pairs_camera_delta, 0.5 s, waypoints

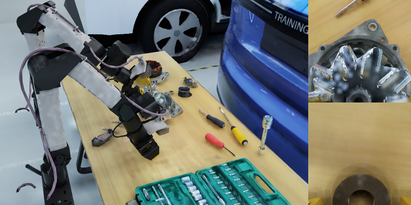R -18 168 1161, 35 68 65, 51 45 -74, 52. L -29 -48 1276, 79 48 39, -9 71 -70, 77. Camera 759, 0 -86 -52

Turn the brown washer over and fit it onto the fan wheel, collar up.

R: position x=+0 y=+0 z=+0 grip=-1 | L: position x=+2 y=+15 z=+13 rotation rx=+1.7 ry=-2.3 rz=+0.9 grip=-12
